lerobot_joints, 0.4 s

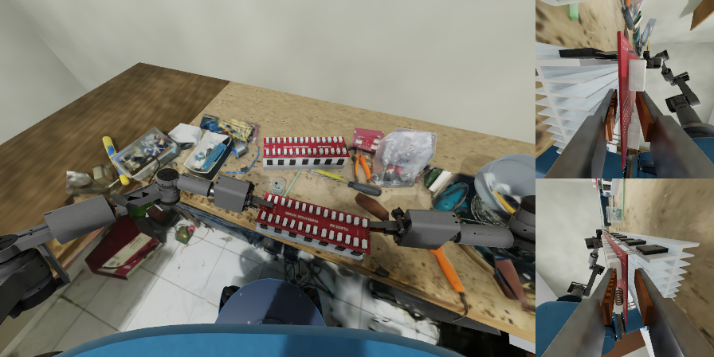R joints -17 4 -103 -9 -56 154, 361 -274 74, 18 94 -28, -9 -27 -96, 16. L joints 12 67 -61 21 -57 -160, 418 9 71, -19 -95 -24, -7 -23 97, 18. Base. Head 0 56. Camera 187 -2 554, 56 2 -83, 2 -100 -1
{"right_j1.pos": -16.6, "right_j2.pos": 3.5, "right_j3.pos": -103.0, "right_j4.pos": -9.3, "right_j5.pos": -55.7, "right_j6.pos": 153.9, "right_grip.pos": 24, "left_j1.pos": 12.2, "left_j2.pos": 67.1, "left_j3.pos": -60.6, "left_j4.pos": 20.9, "left_j5.pos": -56.9, "left_j6.pos": -159.7, "left_grip.pos": 26, "forward.pos": 0.0, "left.pos": 0.0, "turn_left.pos": 0.0, "pan.pos": 0.0, "tilt.pos": 56.1}

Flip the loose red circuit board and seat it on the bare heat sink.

{"right_j1.pos": -15.5, "right_j2.pos": 0.1, "right_j3.pos": -102.0, "right_j4.pos": -9.2, "right_j5.pos": -60.8, "right_j6.pos": 154.1, "right_grip.pos": 22, "left_j1.pos": 11.1, "left_j2.pos": 63.1, "left_j3.pos": -62.2, "left_j4.pos": 20.4, "left_j5.pos": -59.1, "left_j6.pos": -159.8, "left_grip.pos": 25, "forward.pos": -0.1, "left.pos": 0.0, "turn_left.pos": 0.0, "pan.pos": 0.0, "tilt.pos": 56.1}
